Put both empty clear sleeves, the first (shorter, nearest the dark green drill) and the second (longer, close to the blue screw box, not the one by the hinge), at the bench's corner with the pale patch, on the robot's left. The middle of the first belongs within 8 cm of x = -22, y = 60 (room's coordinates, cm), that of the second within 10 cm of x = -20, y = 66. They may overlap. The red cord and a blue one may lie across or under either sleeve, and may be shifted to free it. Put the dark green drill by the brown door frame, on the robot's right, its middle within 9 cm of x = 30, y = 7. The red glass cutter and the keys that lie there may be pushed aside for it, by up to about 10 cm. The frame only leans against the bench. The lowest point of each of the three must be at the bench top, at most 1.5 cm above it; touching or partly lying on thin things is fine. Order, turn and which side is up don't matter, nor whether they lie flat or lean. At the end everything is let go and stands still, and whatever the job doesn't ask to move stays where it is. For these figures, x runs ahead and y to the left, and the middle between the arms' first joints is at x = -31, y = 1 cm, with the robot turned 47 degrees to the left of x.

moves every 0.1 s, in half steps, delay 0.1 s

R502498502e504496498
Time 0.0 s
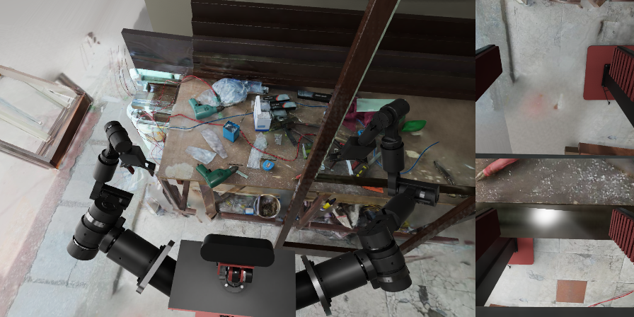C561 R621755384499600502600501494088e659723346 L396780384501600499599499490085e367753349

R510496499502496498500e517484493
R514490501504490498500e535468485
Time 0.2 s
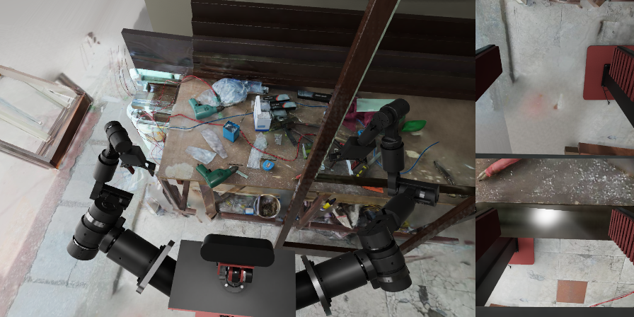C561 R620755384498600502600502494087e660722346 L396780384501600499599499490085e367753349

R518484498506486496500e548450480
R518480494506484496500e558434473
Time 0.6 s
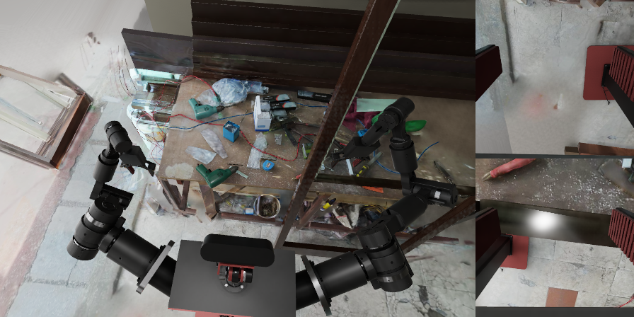C561 R621750384498600508600501508087e671709341 L396780384501600499599499490085e367753349

R497476460496478496500e553390459
R487478445492480499500e545382458
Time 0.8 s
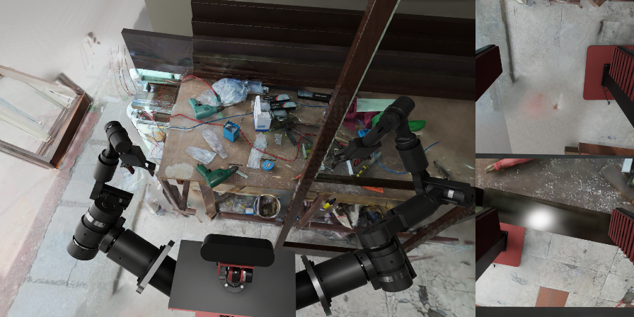C561 R620747382498600508599501514087e675701338 L396780384501600499599499490085e367753349

R480482431488482499500e531376457
R473486424484486497500e515372461
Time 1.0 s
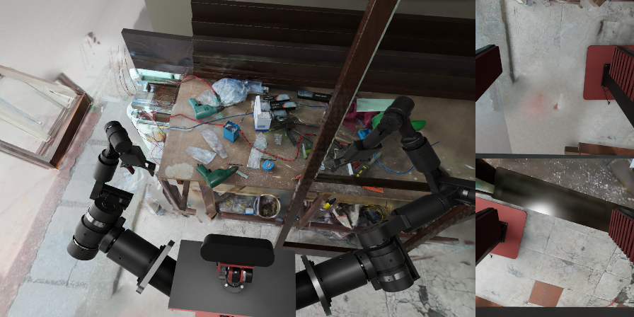C561 R617745376497600505598502522087e679690334 L396780384501600499599499490085e367753349

R469490418480490498500e501374466
R465496413478492498500e486386471
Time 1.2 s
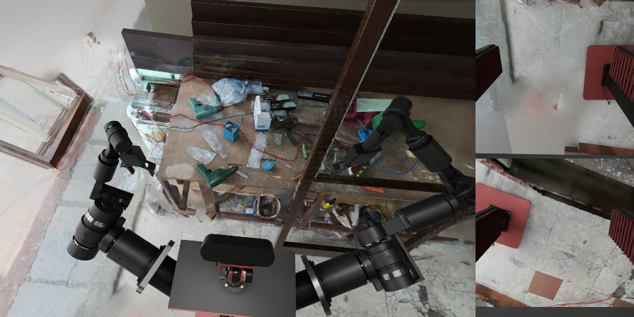C561 R613743368496600499596504526087e681677330 L396780384501600499599499490085e367753349

R463490419480498502500e481396469
R466492431482500502500e476408476
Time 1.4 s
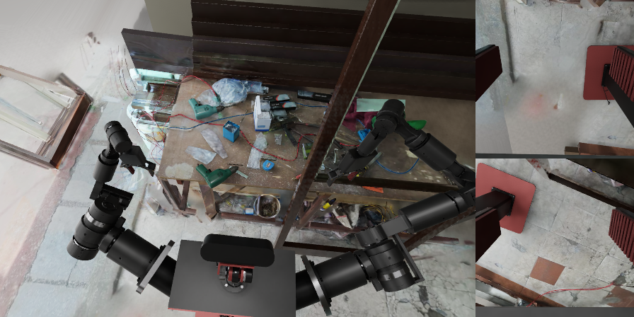C561 R608743359495600492596507528087e679666327 L396780384501600499599499490085e367753349

R473496444484504499500e474426482
R480498458488504499500e477444488
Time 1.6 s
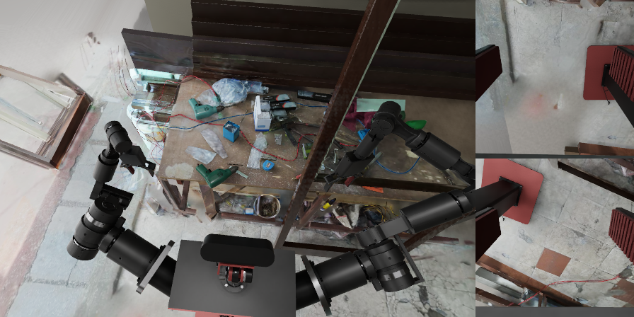C561 R603741351494599485596510527087e677656324 L396780384501600499599499490085e367753349

R492500475492502499500e485466493
R501500490e494486497
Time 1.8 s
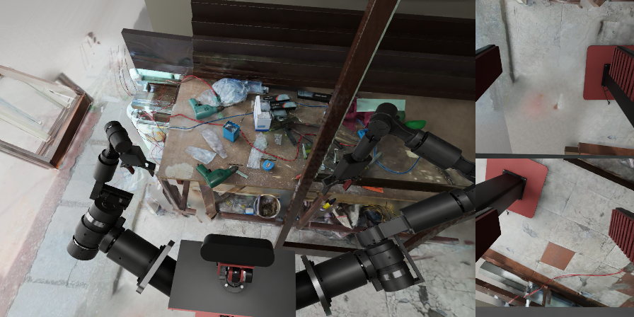C561 R602741349493598483596511527087e675653324 L396780384501600499599499490085e367753349

R506502498
R506502501
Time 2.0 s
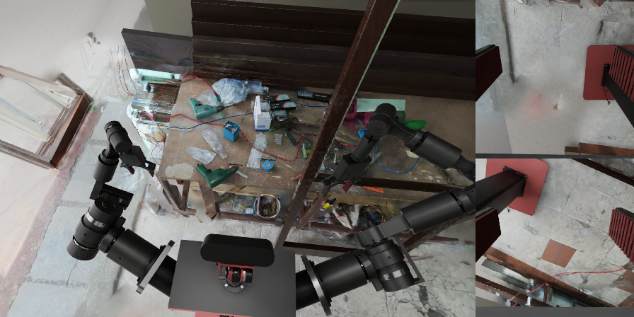C561 R601741348493598482596511526087e675652324 L396780384501600499599499490085e367753349

R506502501
R506502501
R506502499
R506502499
R506502501
R506502501
R506502499
R506502499
R506502501
R506502501
R506502501
R494502501500496500500
R484504501500490502500
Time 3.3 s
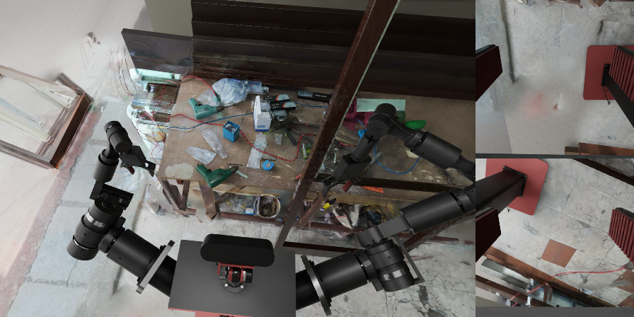C561 R601741348493598482595512528087e674651324 L396780384501600499599499490085e367753349

R466508503500480504500
R450510504502474504500
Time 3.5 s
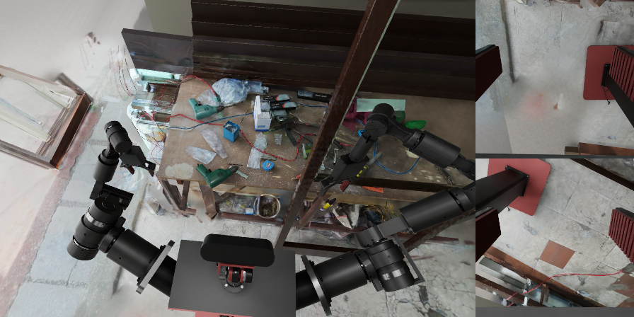C561 R598741348492598482594513532087e673650325 L396780384501600499599499490085e367753349

R438512503504468504500
R434512504504464506500e449474538
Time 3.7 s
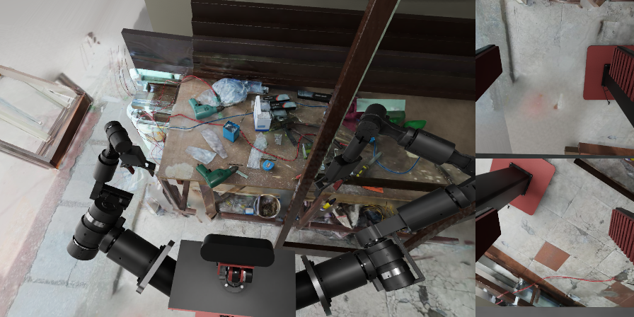C561 R592742349492598483589515543087e668646327 L396780384501600499599499490085e367753349

R432514504502464506500e449484542
R430514504503464508500
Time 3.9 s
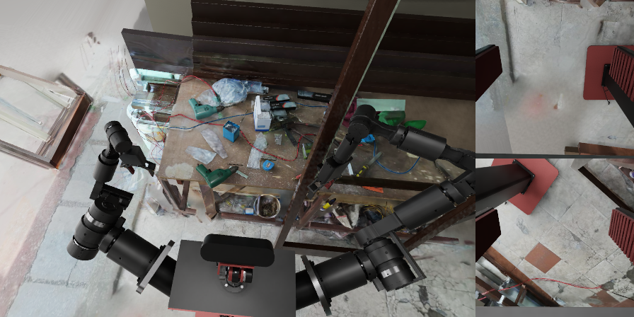C561 R582743349491598484580517558087e662643332 L396780384501600499599499490085e367753349

R428514506503464508500
R428514508504464506500
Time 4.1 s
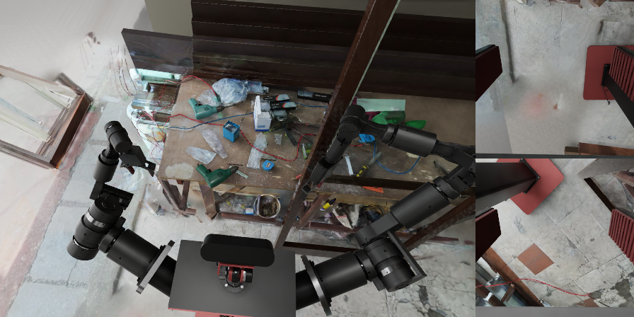C561 R574744349490598484570519569087e656641335 L396780384501600499599499490085e367753349

R431516514506464505500e444504547
R431518520507464507500e448516551
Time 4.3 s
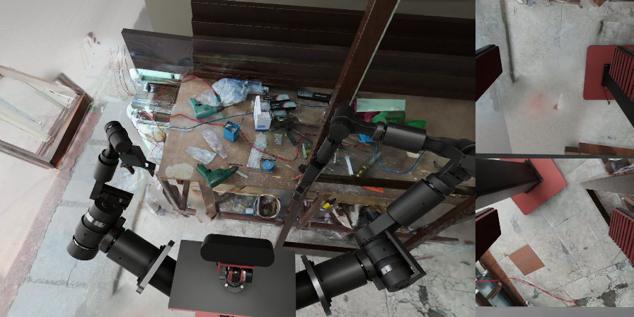C561 R567745350489598485560518578087e651640340 L396780384501600499599499490085e367753349

R432522526505464508500
R432524530507466507500
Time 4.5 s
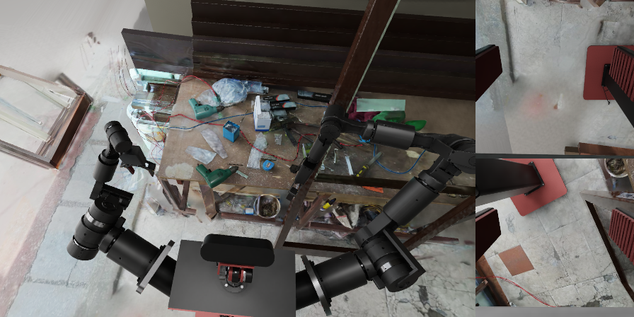C561 R561746352488598485551519584087e647641343 L396780384501600499599499490085e367753349

R435526536509466507500
R437528541509466507500
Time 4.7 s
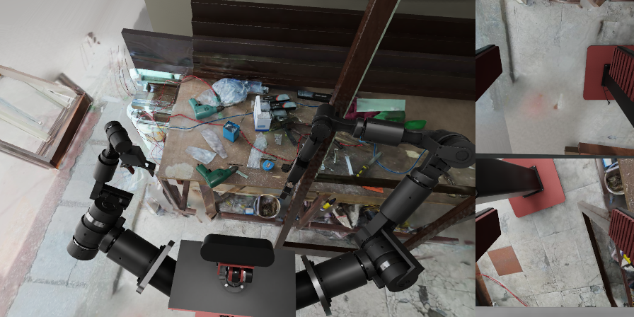C561 R552748356485598487535517592087e640642347 L396780384501600499599499490085e367753349

R440530545508468505500
R440530549510468505500
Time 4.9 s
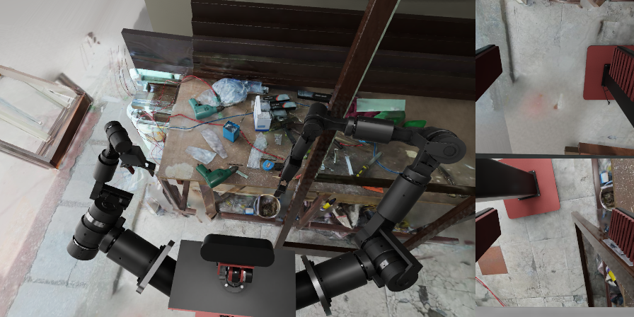C561 R547750359484598488526516595087e636643350 L396780384501600499599499490085e367753349

R440530549511468507500
R440532549511468507500e443508519
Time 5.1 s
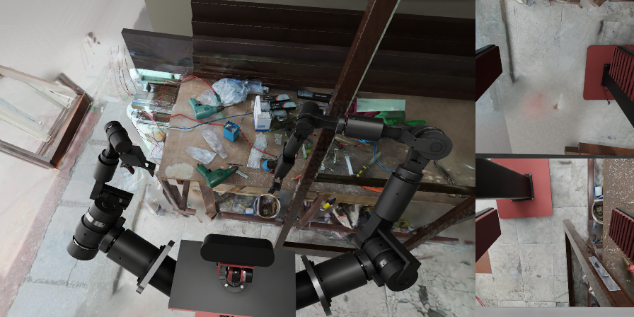C561 R540752364483598490513512598087e630644353 L396780384501600499599499490085e367753349

R440532551511468507500e439508517
R442532551510468505500
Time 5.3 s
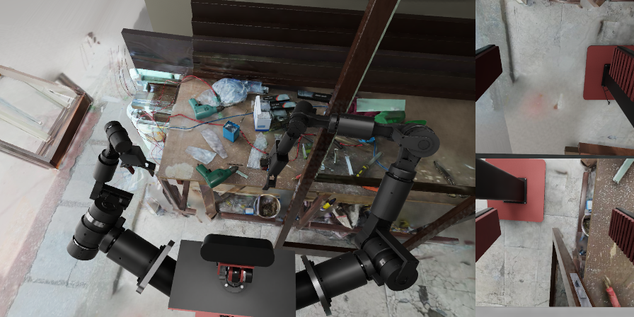C561 R533755369480598492500508600087e625645355 L396780384501600499599499490085e367753349

R442532551508468505500
R442534549509468507500
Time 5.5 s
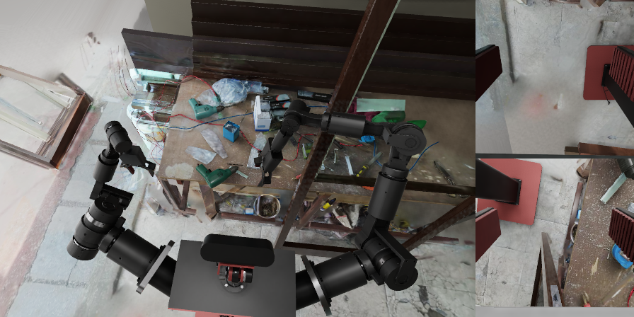C561 R527757374478597493487504599087e620647357 L396780384501600499599499490085e367753349

R442534551511468507500e447528519
R442534551511470507500e445526515
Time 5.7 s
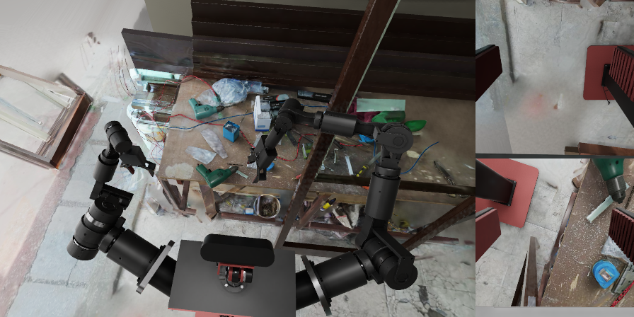C561 R520760379475597494475499597087e615651359 L396780384501600499599499490085e367753349

R440534549509470507500
R440538549508470505500
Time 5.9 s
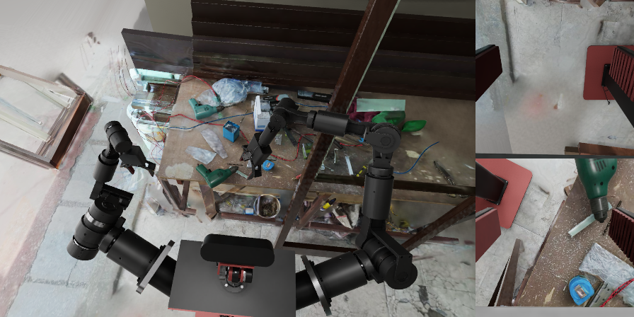C561 R514762384473596495463494593087e610654361 L396780384501600499599499490085e367753349

R442552549508474505500
R442562545506476503500
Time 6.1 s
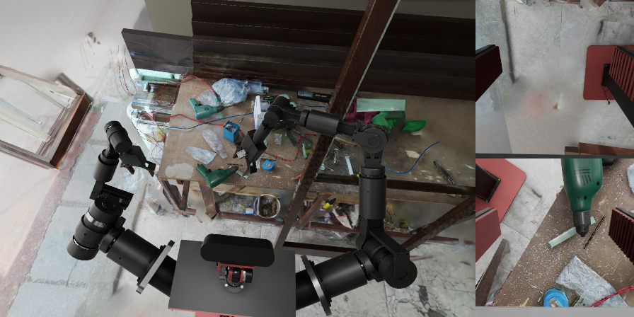C561 R507765390470595496453489588087e605659363 L396780384501600499599499490085e367753349

R451572536504484502500
R456580530502492500500
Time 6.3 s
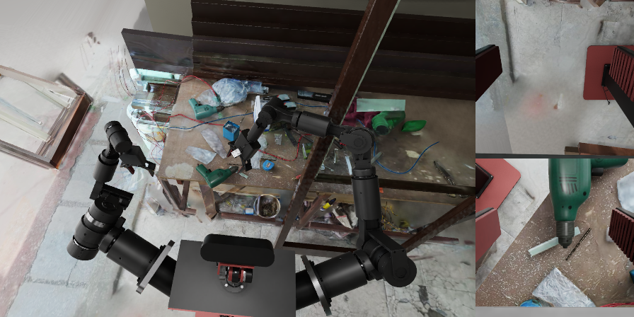C561 R501771394469595496447486583087e599666365 L396780384501600499599499490085e367753349

R472568520502494498500e450548502
R481552516e462534499
